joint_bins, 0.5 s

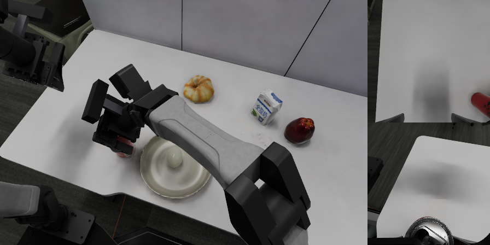R joints 59 132 112 -34 -31 -34, 231 206 99, -18 70 -69, 97 23 -2, 74. L joints 22 83 80 -65 9 20, 274 397 203, 41 -1 -91, -1 -100 0, 74. Camera 24 -37 669, 46 14 -88, 29 -96 0

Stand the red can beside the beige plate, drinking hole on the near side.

111 94 114 93 117 110 253 128 128 128 128 128 128 255
